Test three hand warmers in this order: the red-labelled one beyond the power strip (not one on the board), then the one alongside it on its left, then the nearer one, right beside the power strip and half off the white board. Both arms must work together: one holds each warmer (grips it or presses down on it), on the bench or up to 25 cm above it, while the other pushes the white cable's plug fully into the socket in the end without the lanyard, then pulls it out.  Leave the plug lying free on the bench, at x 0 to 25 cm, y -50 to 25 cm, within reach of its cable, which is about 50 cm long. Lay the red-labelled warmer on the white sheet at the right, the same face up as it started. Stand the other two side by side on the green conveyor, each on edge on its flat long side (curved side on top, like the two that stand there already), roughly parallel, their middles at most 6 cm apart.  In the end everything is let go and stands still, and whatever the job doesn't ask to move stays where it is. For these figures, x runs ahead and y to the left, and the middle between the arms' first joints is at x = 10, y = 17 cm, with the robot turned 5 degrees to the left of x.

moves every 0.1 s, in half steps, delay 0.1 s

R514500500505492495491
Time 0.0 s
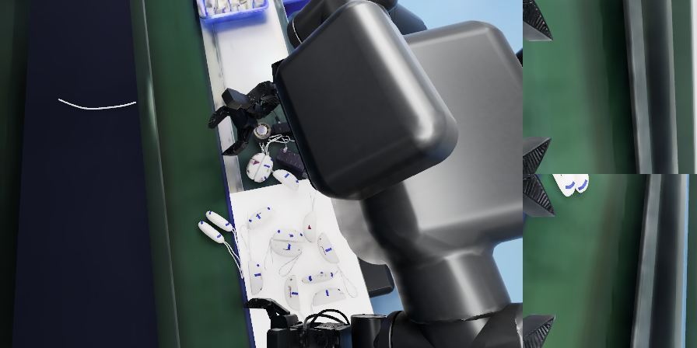C571 R462732353428559463456504590103e578643371 L486731221418557499498499600103e608643221

R528498503510482490491
R556496506518466481470e497446587
R576494509525456476474e492430604
R588494506529448473460
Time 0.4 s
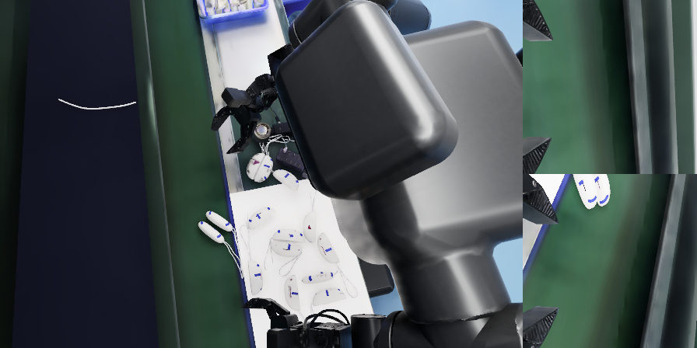C571 R469731354441569458442501582085e578637380 L486731221418557499498499600103e608643221

R590494506528448470471
R586492509529448473462
R586494509529448473473
R586496507534448482483
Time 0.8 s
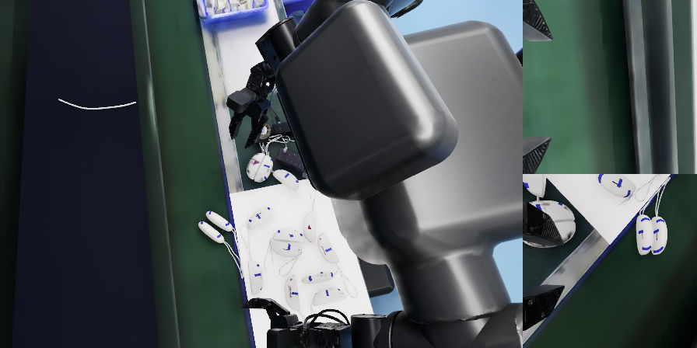C571 R487731356473587458417501556041e573624397 L486731221418557499498499600103e608643221

R586498505536448490494
R593500500536448490500
R593500500538448491500
R590498498534450492500
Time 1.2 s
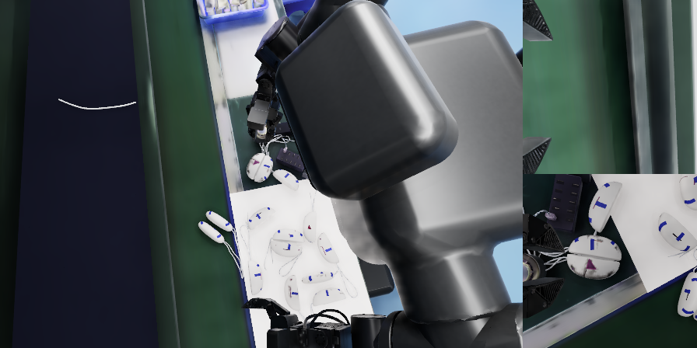C571 R503730359492597479402497521030e563614408 L486731221418557499498499600103e608643221

R590498494532450491500
R568500496524464492500
R545500490511478494500
R517500495504490499500
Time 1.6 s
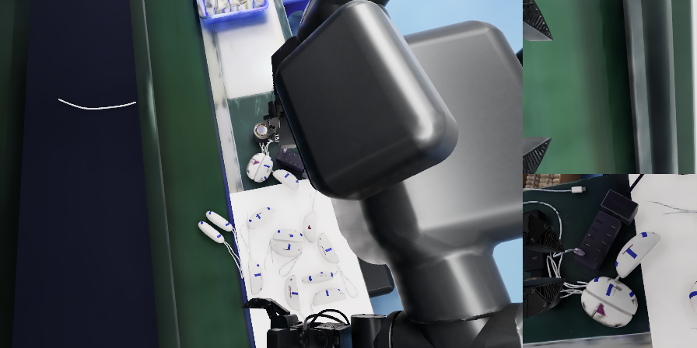C571 R517730360499600499400499492030e551612413 L486731221418557499498499600103e608643221

R507500495
hold
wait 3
R527508499
R553518499
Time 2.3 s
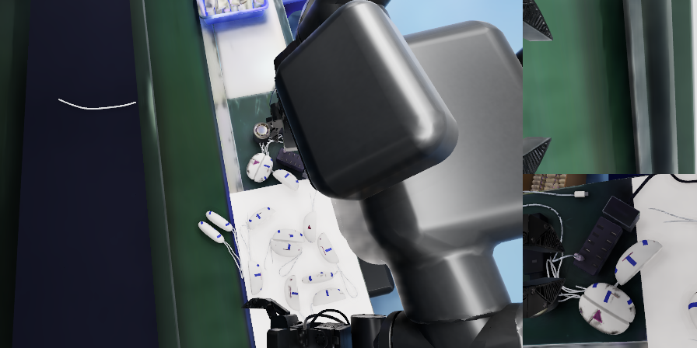C571 R519730359499600500401499489030e550612413 L486731221418557499498499600103e608643221

R603532502501504496500
R625540504
R636548502501504494500
R628552502
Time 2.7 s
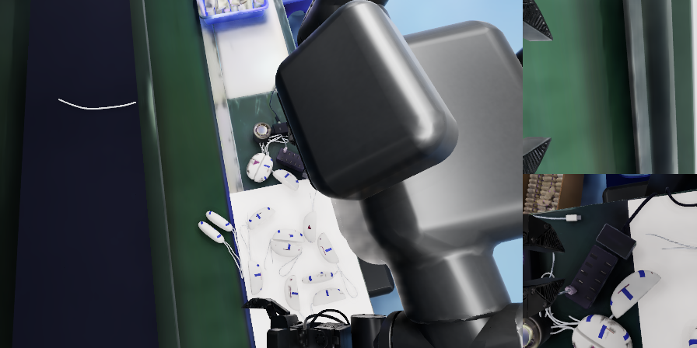C571 R536737359498600500400498490030e558612411 L486731221418557499498499600103e608643221

R595548503
R568544504
R528526503
R510508500
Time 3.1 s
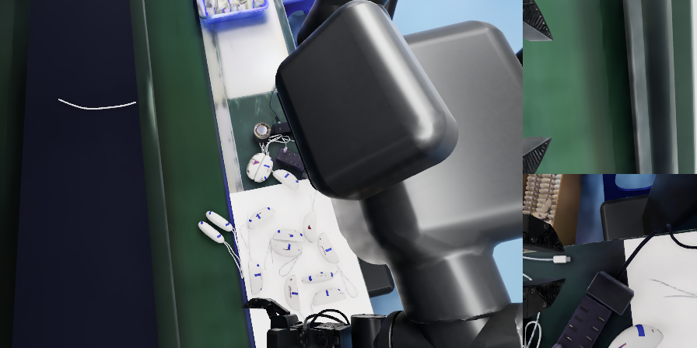C571 R552746360500600500400500491030e566614406 L486731221418557499498499600103e608643221

hold
hold
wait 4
R502522502500500500495
R503544505500500500495
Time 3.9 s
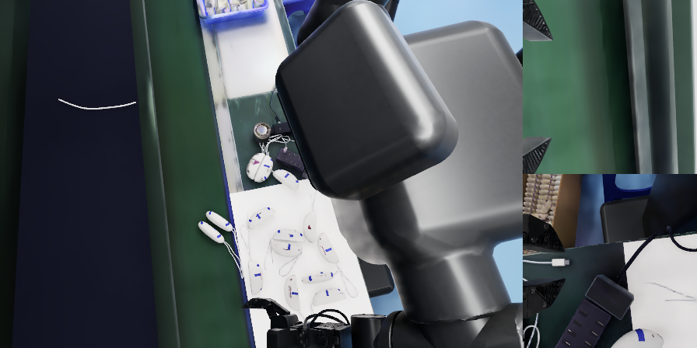C571 R553747359500600500400500491030e567615405 L486731221418557499498499600103e608643221

R503556507500500500491
R501558506500500500493
R499542506500500500495
R497526504
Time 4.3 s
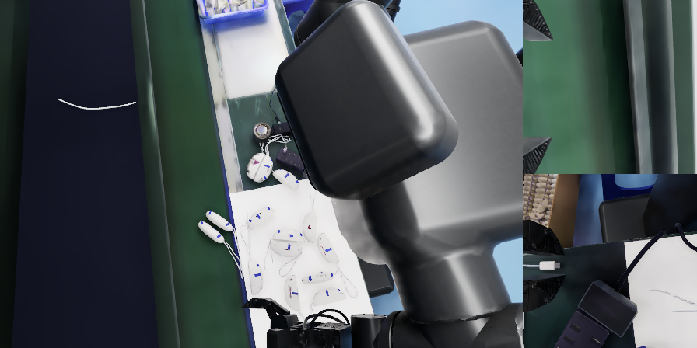C571 R554757360501600500400501491021e568621402 L486731221418557499498499600103e608643221

R500516500
R502512500
R500506500500500500480
R500502500500500500480
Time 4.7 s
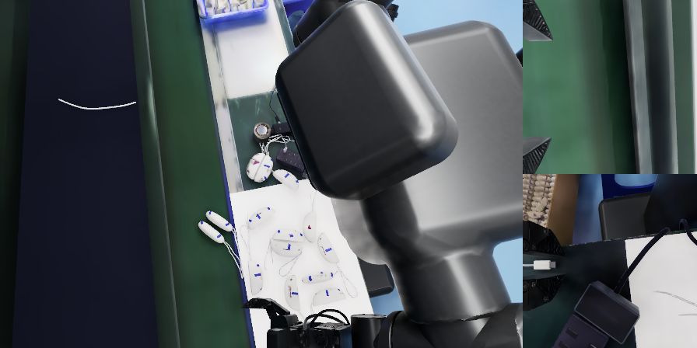C571 R554760360500600500400500491017e568623401 L486731221418557499498499600103e608643221

R502500500500500500487
R502500500500500500491
R502500500500500500491
R502500502500500500491
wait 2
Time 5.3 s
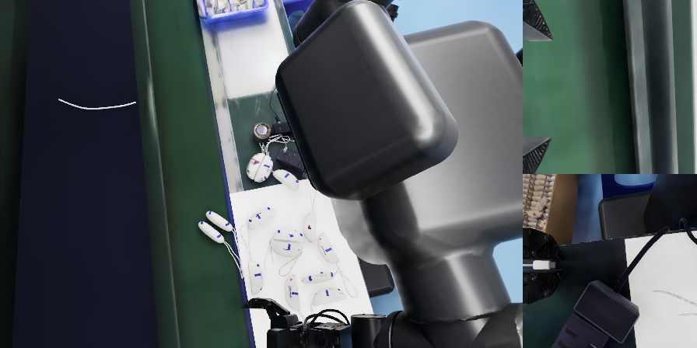C571 R554760360500600500400500491010e568623401 L486731221418557499498499600103e608643221

hold
hold
R500478502
R498454502
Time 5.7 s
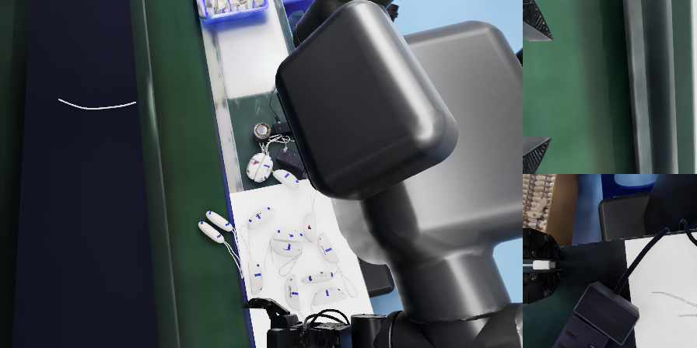C571 R554759361500600500400500491010e568622401 L486731221418557499498499600103e608643221

R495436493494514499491
R494430487488530498491 Le498498479
R486436485484546497491 L510500514506502499500e503492474
R485442481481556495491 L517500527511506498500
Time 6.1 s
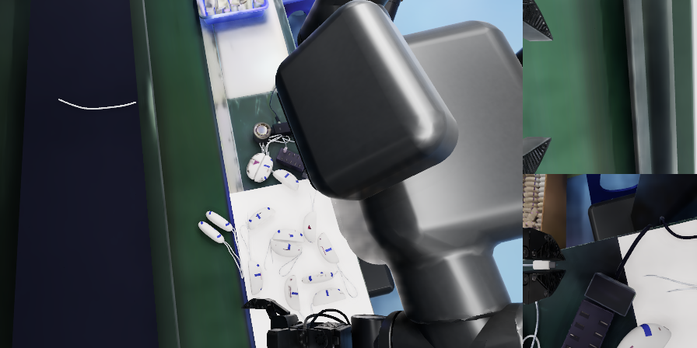C571 R553748358501600494400502507010e570613404 L486731222418557499497499600103e609642220

R480454476480562496491 L542498560523510494487
R481462470484562499491 L560496584536512490487
R480474462488564500491 L574498598541514489479
R480480452488566500491 L577498601541516489485
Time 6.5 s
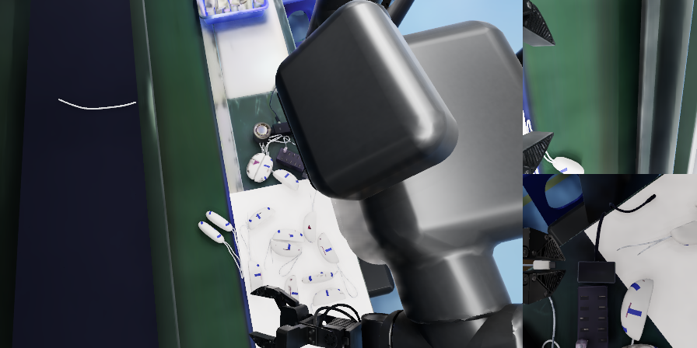C571 R551739352499598480413508548010e581604399 L494730235421559516505479598092e612638217

R479484446487566502491 L579498603543516487481
R480486444487566502491 L577498603543514487487
R475486447488566498491 L579498603543514487482
R468486450488566498491 L579500603543516487487
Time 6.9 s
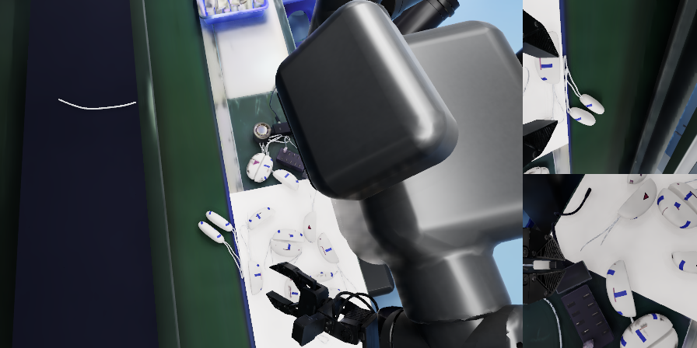C571 R548736341488596474445515582010e595604383 L508728256428555543513449585071e615633216

R457488458491564492491 L577500601543516487482
R454488463492564486491e517534436 L577500601543516487487
R435486466492564486491e509546441 L575498603543516487481
R438486471491562484491 L573498602543514487486
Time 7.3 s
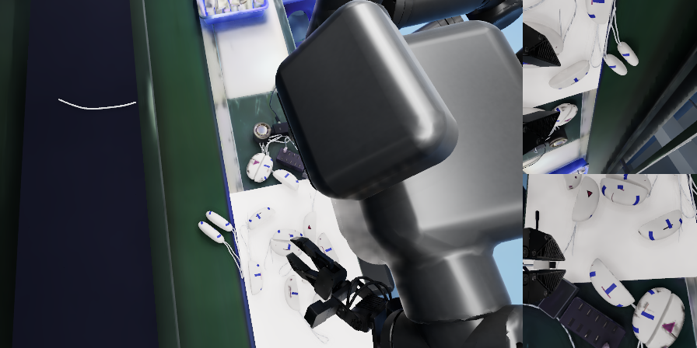C571 R542734332485596475490524597010e602608367 L524727278439543567516424563052e615633216

R432486472490562486491 L560498596541512489482
R437490479492562486491e484544499 L551500590538512491488
R443496478487558483491e482542509 L520504571523508494491
R452498471483556483491 L496508556511504496500
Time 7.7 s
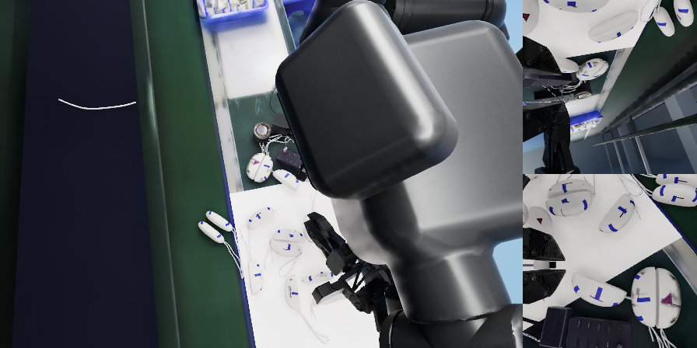C571 R531731326486595474538530588010e601617360 L537727297449526582515409538033e612638220

R450500473482554487491 L475506548
R457500468478554486491e487526502 L465510547
R474502477486536489491e487518514 L462508540
R486502485493516495491 L467508537
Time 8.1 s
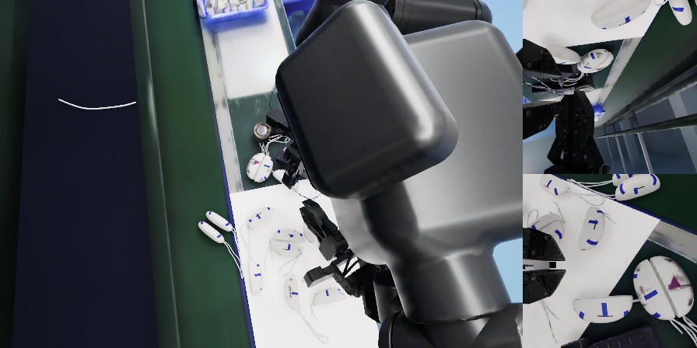C571 R523731320485593467571534562010e599623360 L532728306450523583515407535030e608643224

R494500489496506497491 L482506521e482516497
R495500495e496502509 L493502507e490508488
R497500495e496500511 L502504498
hold
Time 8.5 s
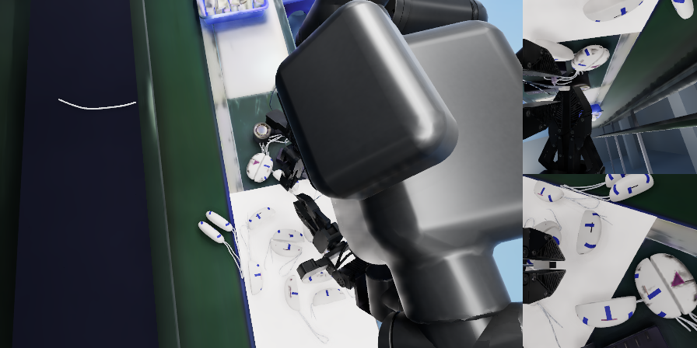C571 R521731319485593466575533557010e598624361 L529729310450523583515407535030e606646226

hold
hold
hold
hold
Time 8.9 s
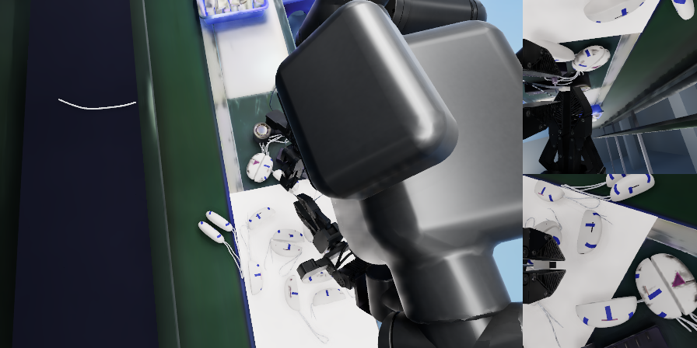C571 R521731319485593465575533557010e597624362 L529729310450523583515407535030e605646226

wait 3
L489504516500500500492
L480508533500500500492
L475504536502500500487
L479502529502500500490
L487502514500500500478e485512493
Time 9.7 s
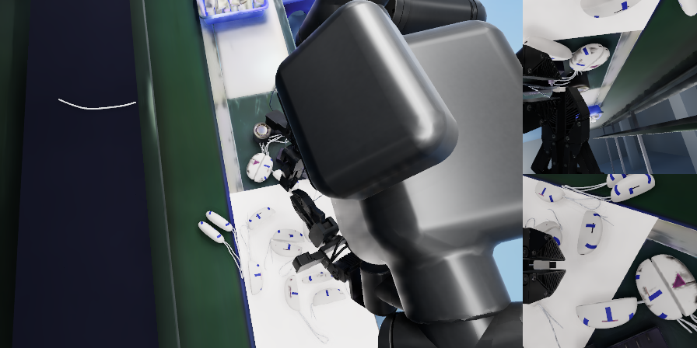C571 R521731319485593465575534557010e597624362 L526730315450523583514407535019e603648228

L495500507500500500482e490506488
L502500500500502500490
L502500500500502500495
L502500500500500500495
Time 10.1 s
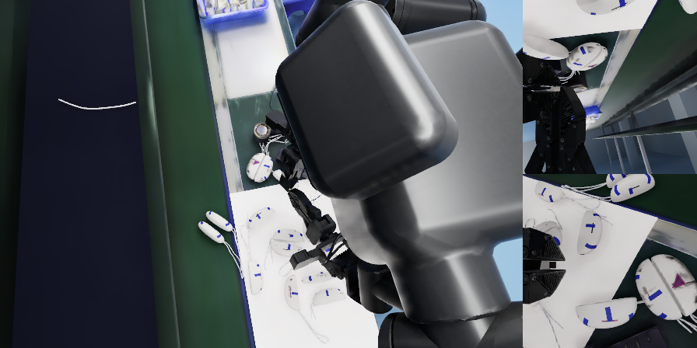C571 R521731319485593465575534557010e597624362 L525731316450523583514407535006e601650227

L502500500500500500495
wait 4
R500498502500500500517
R500498502500500500517
R500500500500500500514
R500500500500500500506
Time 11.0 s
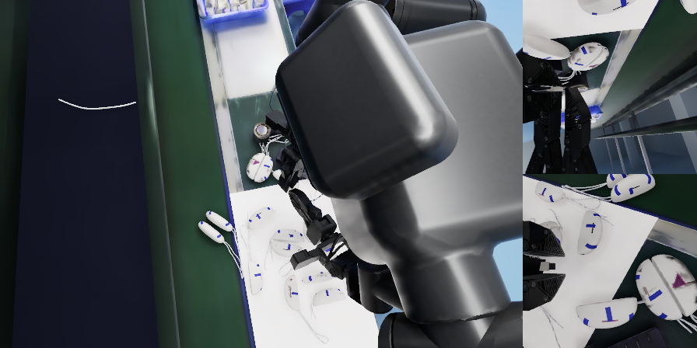C571 R521731318485593465575534557022e597624362 L525731316450524583514407535006e602650227

hold
hold
hold
hold
R489492518500500500513
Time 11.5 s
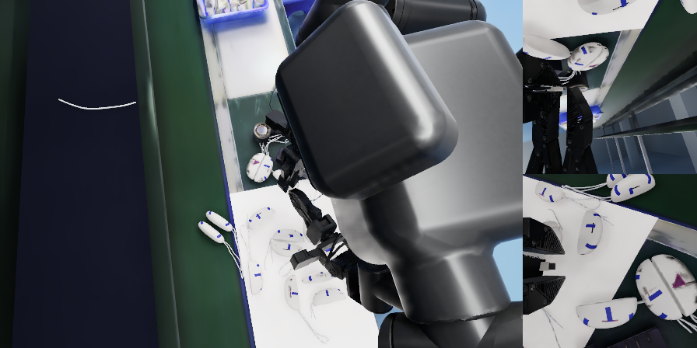C571 R521731319485593465575534557025e597624363 L525731316450524583514407535006e602650227

R480486535500500500513
R470492545501484504517e460506590
R466500541501468504511e434514620
R467512537503450507508 L503498494508500491495e490506478
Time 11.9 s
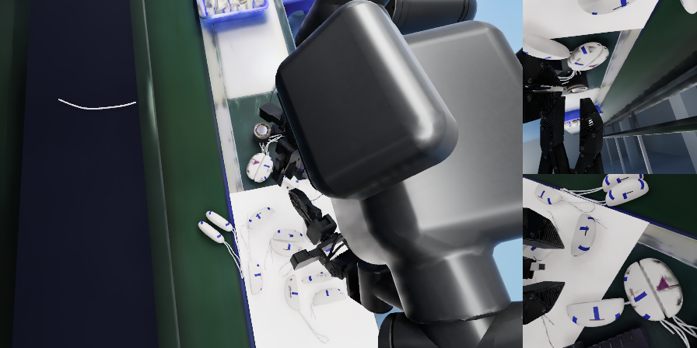C571 R518729324487592463571535562041e592625373 L525731316450524583514407535006e601650227

R464518532503440509500 L506498491515500482495e487506469
R460520533501438508500 L515500482523502472495
R456518533501438508500 L516496478531498463495
R456518533503438509500 L510500475521498471495
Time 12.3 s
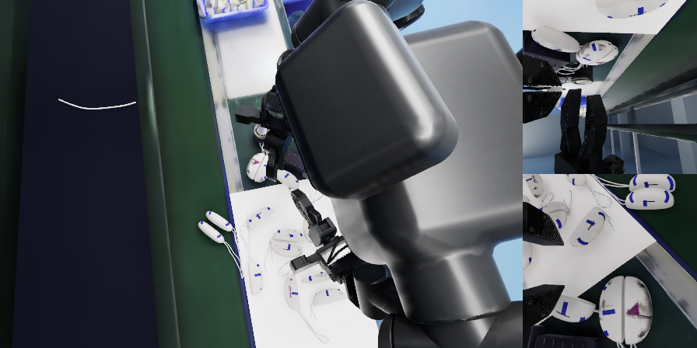C571 R512732330499592460537537585047e572630393 L527729314453519586497402520006e599651223

R460518529503438507500 L507502481516500480495
R460520529501440506500 L504502489508500489495
R458522529501438508500 L499504492
R458522529501438508505
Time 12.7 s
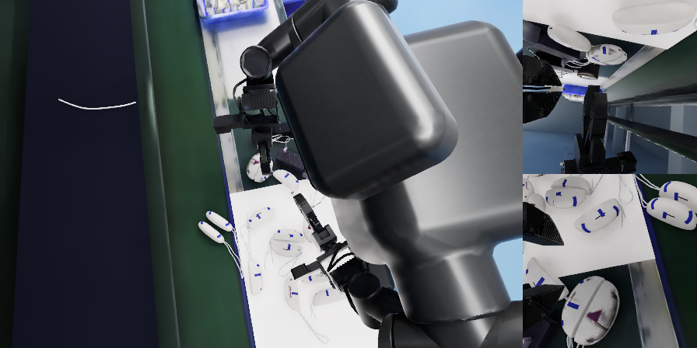C571 R506736336513592463495538592047e548634402 L528729312454516587485402510006e598651221

R459522525499440506505
R459522523497440506500
R462522522495438505500
R464524522495438503500
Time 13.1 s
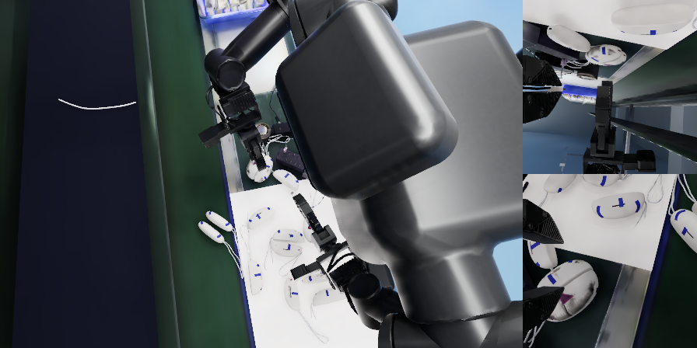C571 R499741341524592469454539580051e528635403 L528729311454516587485402510006e598651220

R468526523497438504500 Le494502489
R468524521497442506500 Le494502489
R472522519495444503500
R481516517498460502500
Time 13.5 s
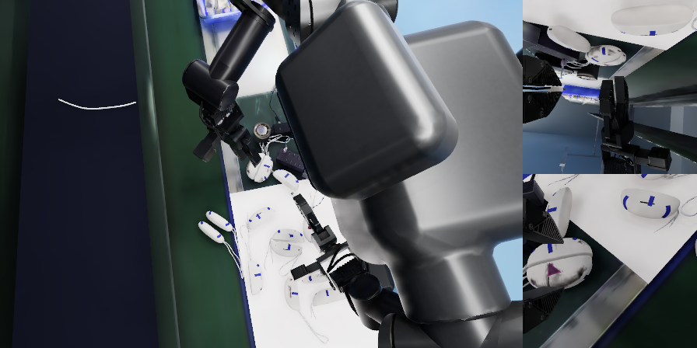C571 R493746346533592478424540551051e512633401 L528729311454516587485402511006e598651219

R488512512500476502500
R493506507500490500500
R497502504
hold
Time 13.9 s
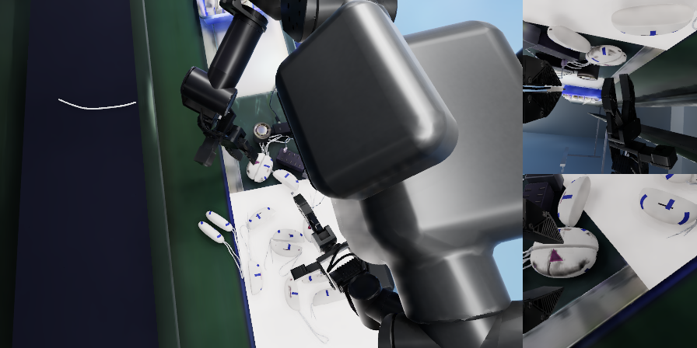C571 R491748347536592483417540539051e508632400 L528729311454516588485402511006e598651219

hold
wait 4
R507514495500498500500
R514528492500494500500
R518532491
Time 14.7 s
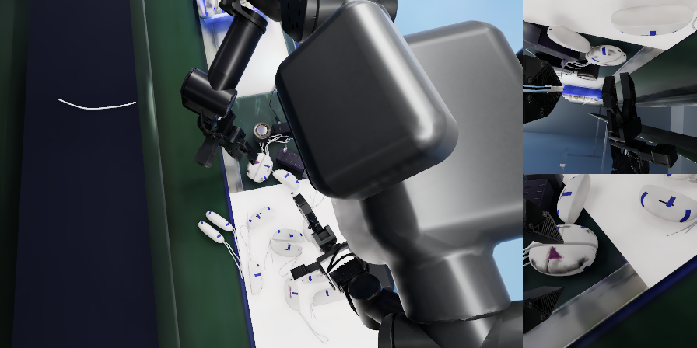C571 R491750347536592484416539538051e507633399 L528729311454516587485402511006e597651219

R516528493
R509516497
R508506501
hold
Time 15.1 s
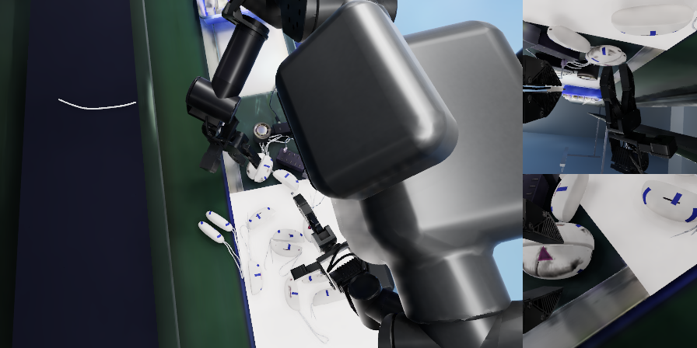C571 R493754346536592484416540536051e508636397 L528729311454516587485402511006e597651219

hold
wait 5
R502506500
R504510499
R506514499
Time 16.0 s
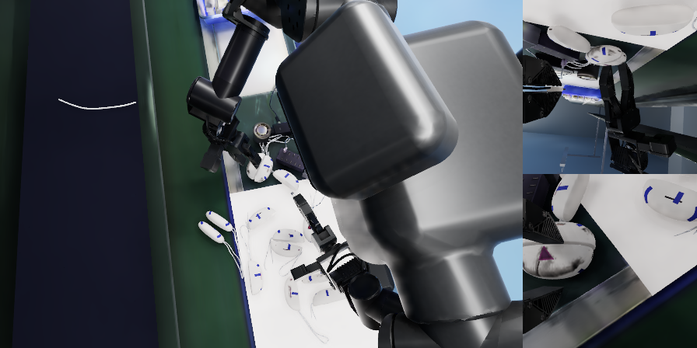C571 R494755346536592484416539537051e508636397 L528729311454516587485402511006e597651219

R509514497
R507510497
R502504498
R500502498500500500460
